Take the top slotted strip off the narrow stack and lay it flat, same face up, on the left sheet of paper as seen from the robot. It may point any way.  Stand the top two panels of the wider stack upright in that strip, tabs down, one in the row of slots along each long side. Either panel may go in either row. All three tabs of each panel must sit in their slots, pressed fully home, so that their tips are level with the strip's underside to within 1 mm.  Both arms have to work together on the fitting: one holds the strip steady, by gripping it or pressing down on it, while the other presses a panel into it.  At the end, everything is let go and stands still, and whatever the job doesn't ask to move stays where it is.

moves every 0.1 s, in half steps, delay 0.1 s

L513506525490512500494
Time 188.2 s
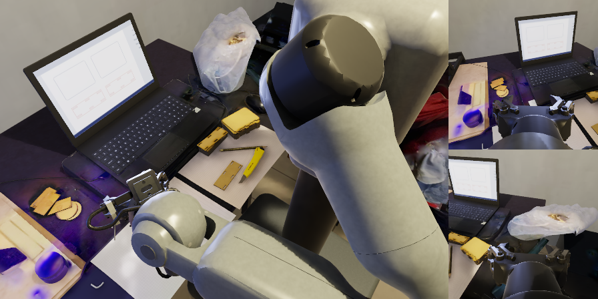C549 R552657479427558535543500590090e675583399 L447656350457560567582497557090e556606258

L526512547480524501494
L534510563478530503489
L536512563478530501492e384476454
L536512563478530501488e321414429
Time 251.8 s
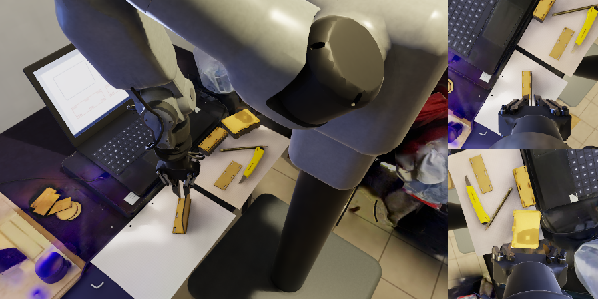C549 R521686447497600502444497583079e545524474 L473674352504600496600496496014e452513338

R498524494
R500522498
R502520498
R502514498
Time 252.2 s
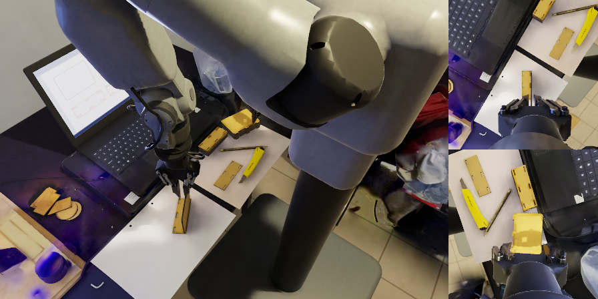C549 R521690446498600501445498583079e543529475 L473674352504600496600496496014e452513338

R500506500500500500481
R500502502500500500481
R502502502500500500485
R502502502500500500492
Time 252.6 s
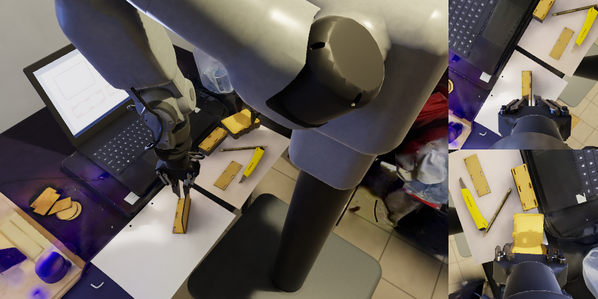C549 R521690446498600501445498583069e542530475 L473674352504600496600496496014e452513338

R502502502500500500492
R502502502502500500492
R502496502
R502490500
R502472500
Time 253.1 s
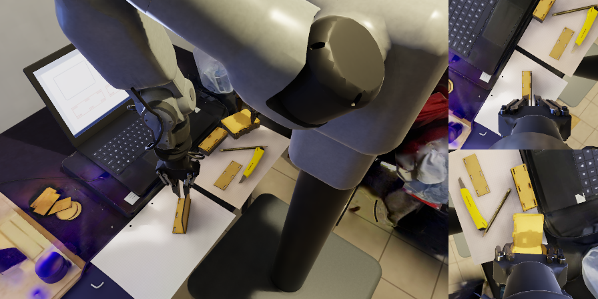C549 R521690446497600502445497584069e543528474 L473674352504600496600496496014e452513338

R502458498
R498470500
R498488500
hold
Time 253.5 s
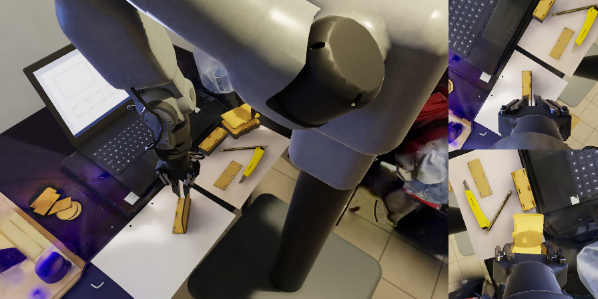C549 R521685446497600502445497583069e544524473 L473674352504600496600496496014e452513337

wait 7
R483484481502488508490 L493488514502494488500
R463468465503478514490 L487478526505488478500
R465470465503478514490 L471480527505488486500
R463470467503478514490 L473480527505488484500
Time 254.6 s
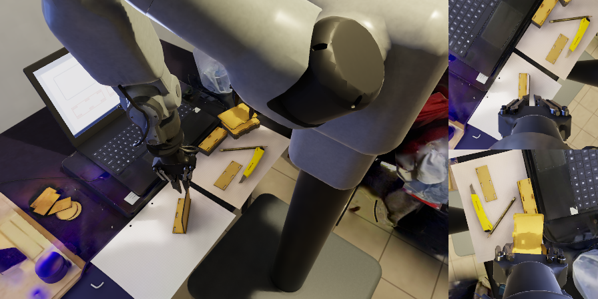C549 R516681442490599503437491577069e544521472 L473671355515599498599485501014e453511332

R459466460505474516490 L479474529505486476500
R465472467503480514490 L471480525505490486500
R467478465503478514490e496498496 L469482529505488484500e502496502
R457478462507472518490e494504498 L477476535505486474500e498504506
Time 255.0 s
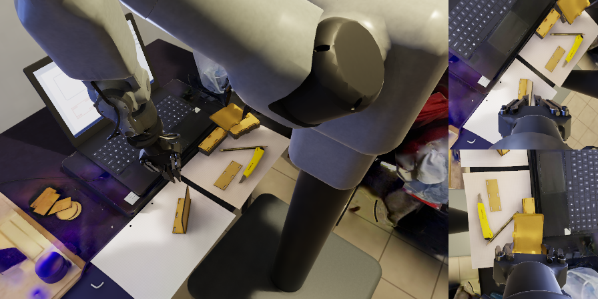C549 R508675436480598504427482566069e543519468 L473666359531595502595469508014e453511328

R454480450505468520490 L458478542505484474500
R458486448505466518490 L462480543505482472500
R458490450505466518490 L462482547507482472500
R458492452505466520490e482524501 L462482549507482472500e483530527
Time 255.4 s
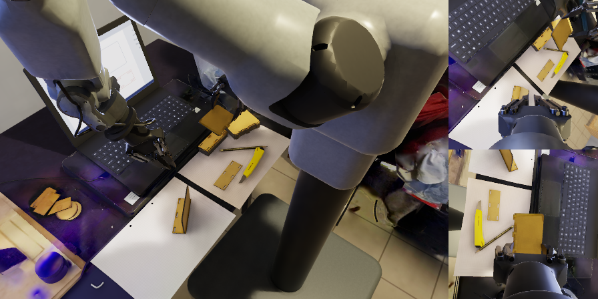C549 R497672428465594502418468548069e540520467 L469661368550586510584449517014e450515329

R460494452507468520490e484532509 L462484547505482472500e483532539
R462496451505470518490 L460486543505484474500
R460494448503468518490 L462486543505484472506
R458494452505468520500e480524497 L464484547505484472506
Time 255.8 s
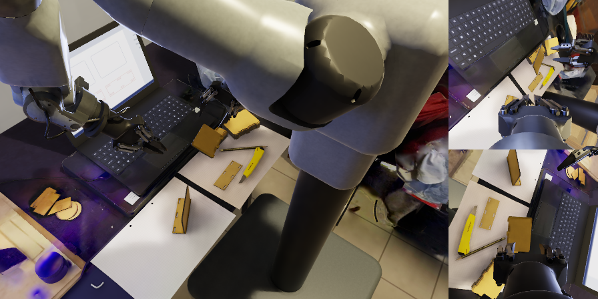C549 R487670419452588496415454527059e537524467 L465656377566572520568431524016e447521334

R458494456507468520500e482530503 L473494531503490484500e492526540
R500500500500500500500 L500500500500500500500
R500500500500500500500 L500500500500500500500
R490496492500494504500 L498496506
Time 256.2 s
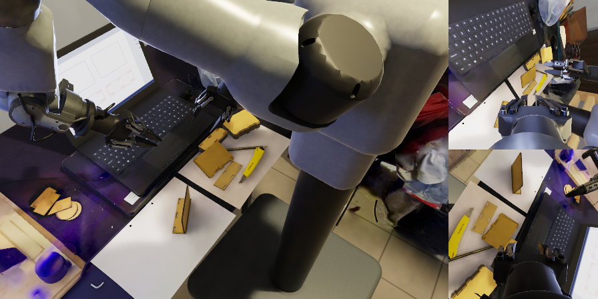C549 R483669416447585494416449517058e535526467 L464655380570567524562426526020e445526338

R494500490500494504500 L492502506
L498500504
Le496504490
Le496504488
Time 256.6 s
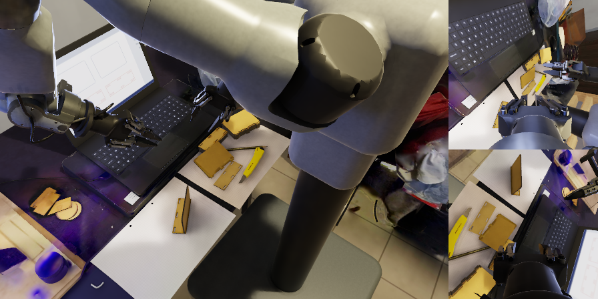C549 R482668415446584492416447515058e535526467 L463655381570567524562426526020e445526338

hold
hold
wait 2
R528500507500500500495 L508512512500512502500
R557498516500500500495 L515520525502526504500
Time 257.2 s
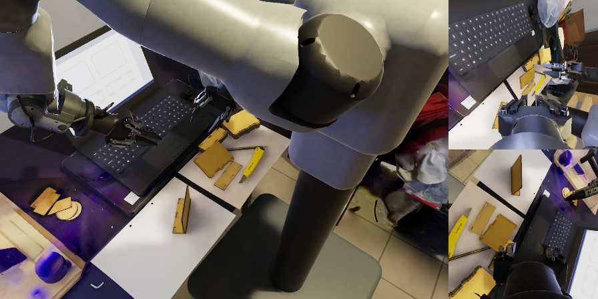C549 R483668415445583492417446515057e536526467 L463656381570567522563426525020e445527339

R563500518 L519518531504526502500
R559498520500502498492 L517518529502526502500e511514570
R563496522500502500493 L517524527502528504500e513518575
R559496520500502498495 L515520527502526504500
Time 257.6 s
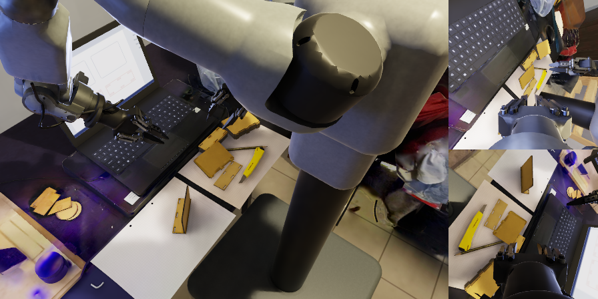C549 R496668419445583492417447515048e540526471 L466660386572569509568427510020e446531350

R561498520500502498492 L515520525502524502500
R563496522500500500493 L519522531502528502500
R561500520500502498494 L519518529502524502500
R532498513 L519520531502528504505e505528532
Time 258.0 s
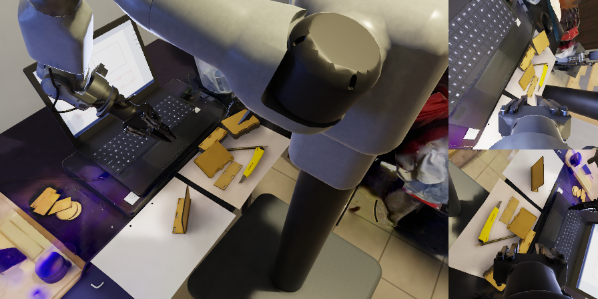C549 R508668422446584492416448515041e544525474 L468665391571570497570429497020e448536361

R508498504 L521526533502536504505e507538536
L532530547504540502500
L528532545504538504500
L527534535504538504500e514544543
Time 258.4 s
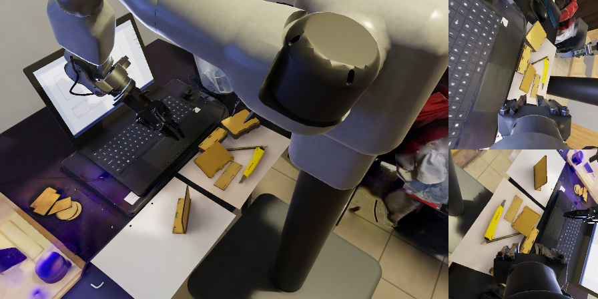C549 R509668422446584492416448515040e545525474 L471671397566573480569431478024e451542370

L527536529504538504500e509548530
L531536523504534502500
L527530517502530500500
L520526509502524500500e503536514
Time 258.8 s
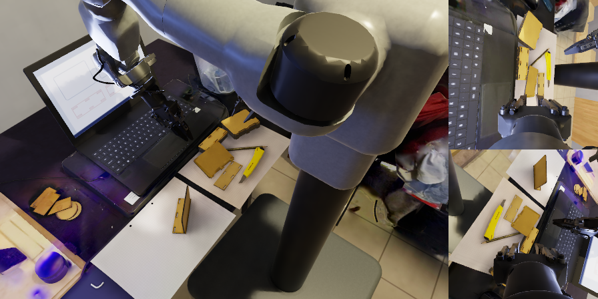C549 R509668423446584493416448515040e545525474 L474678401557575465563433460024e454549376

L510516504502512502500e488528490
L514510507502508500500
L512512504500512500500
Re494494494 L514514503500514500500
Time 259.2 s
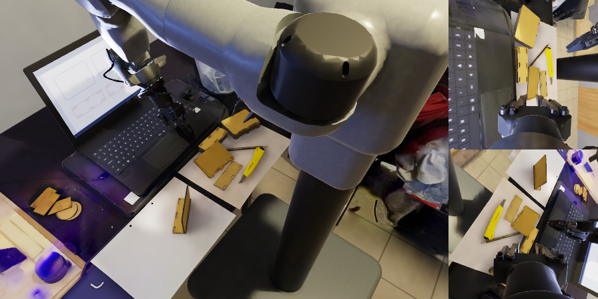C549 R509668423446584493416448515040e545525474 L476681402552576461560435454024e454554377

Re494494494 L510512502500510500500e492524494
L506510502500508500500e489526486
L512508504502506498500
L510508504502508500500
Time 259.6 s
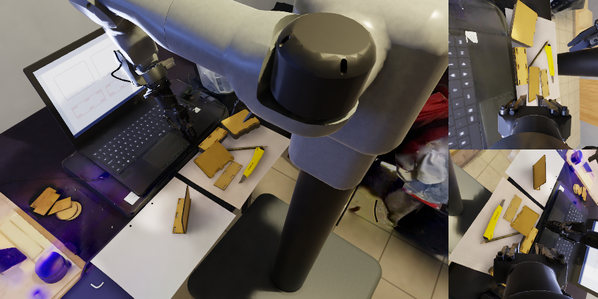C549 R508668423446584493416447515040e545524474 L476684402549576458557435450024e454558378

L508508502502510500500
L508506500500506500500e498514498
L504502500e494512492
L506498502
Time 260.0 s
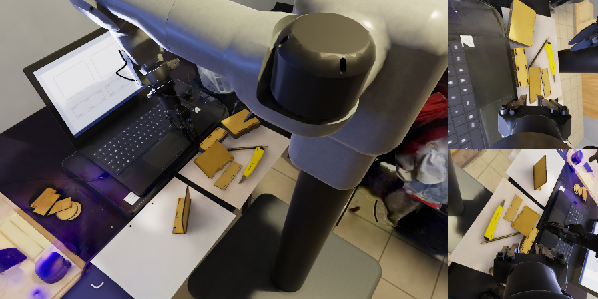C549 R509668423446584493416448515040e544524474 L477685403547577456555436447024e454559378

L502498500
hold
hold
L510514492
L521528485
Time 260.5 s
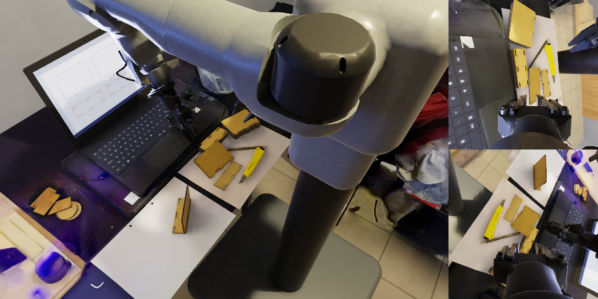C549 R509668423446584493416448515040e544524474 L477685403547577456556436447024e453561378

L527534479
L525530479e491528486
L519522485e491524486
L516516491
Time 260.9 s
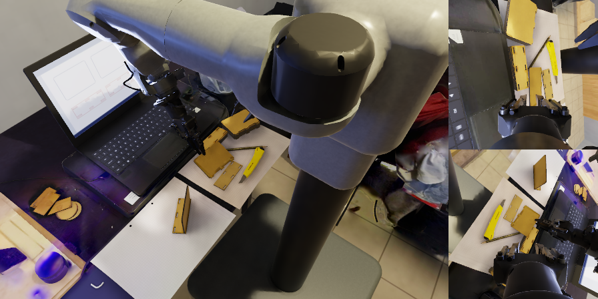C549 R509668423446584493416448515040e544524474 L481692399547577456556436447024e453564376

L512504494
L510496492
L510486492500500500492
L508480492500500500492
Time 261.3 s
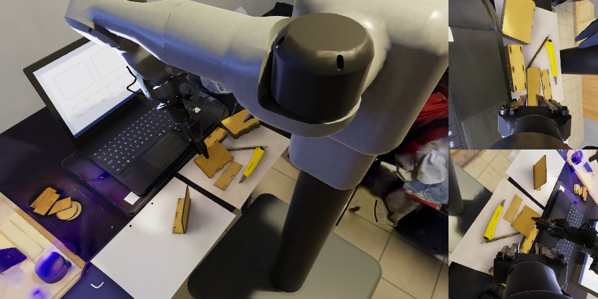C549 R509668423446584493416448515040e544524474 L483692398547577456556436447023e452564375

L510480492500500498488
L512480490500500498492
L514482489500500500492
L516482489e489488482
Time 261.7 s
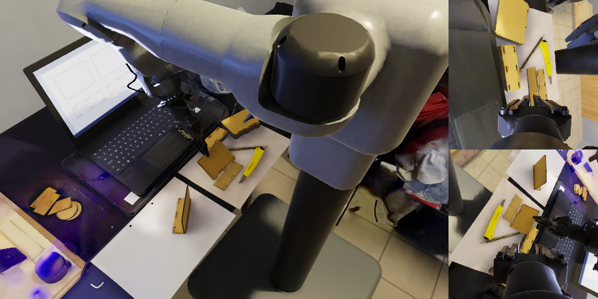C549 R509668423446584493416448515040e544524474 L484688396547577456556436447009e450561373

L512490492500500498491e493496486
L506496498500500498494
hold
hold
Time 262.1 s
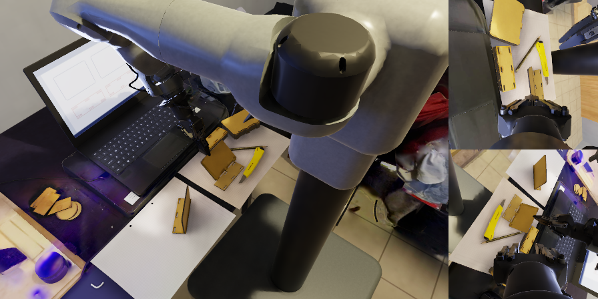C549 R509668423446584493416448515040e544524474 L486687395548576456555435448004e449560371

hold
L502488498
L500478498
L496462494
L492450488
L494466492
